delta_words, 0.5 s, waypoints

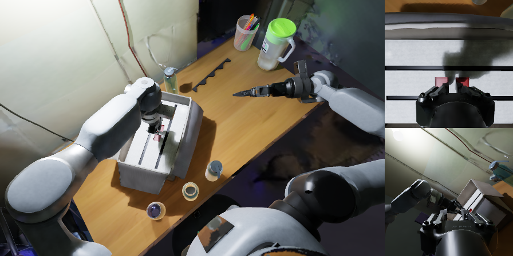R 160 622 397, -99 16 -3, 12 85 52, 32. L -148 817 326, 0 100 1, -24 0 -97, 16. Camera 963, 0 92 39, 100 0 0

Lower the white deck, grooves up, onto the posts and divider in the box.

R up 1 tipaway 0 L down 14 near 1 tipaway 0 close 16
